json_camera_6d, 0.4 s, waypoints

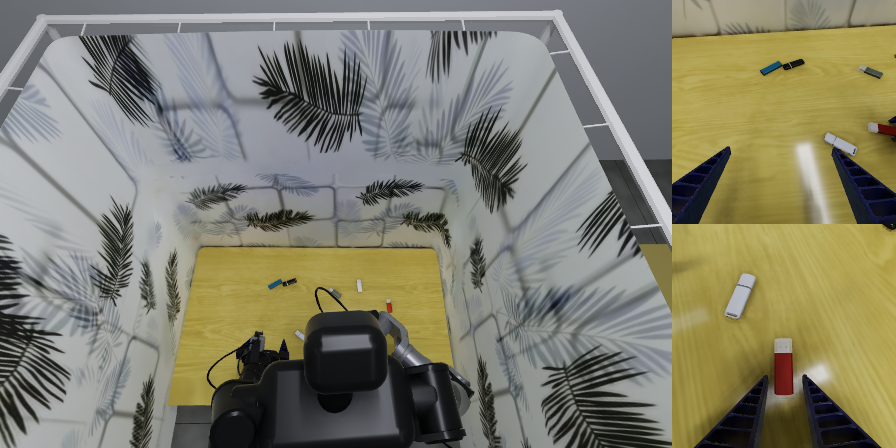R -22 401 1402, -59 23 77, 31 -82 48, 35. L -232 395 1284, 7 -43 90, 100 8 -4, 103. Camera 1422, 0 -51 -86
{"right": {"position": [-0.022, 0.401, 1.402], "rotation": [-0.742, -0.525, -0.416, 0.312, -0.821, 0.479], "gripper": 0.035}, "left": {"position": [-0.232, 0.395, 1.284], "rotation": [0.057, -0.898, -0.437, 0.996, 0.083, -0.040], "gripper": 0.103}}

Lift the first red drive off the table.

{"right": {"position": [-0.022, 0.401, 1.402], "rotation": [-0.742, -0.525, -0.416, 0.312, -0.821, 0.479], "gripper": 0.000}, "left": {"position": [-0.232, 0.395, 1.284], "rotation": [0.057, -0.898, -0.437, 0.996, 0.083, -0.040], "gripper": 0.103}}
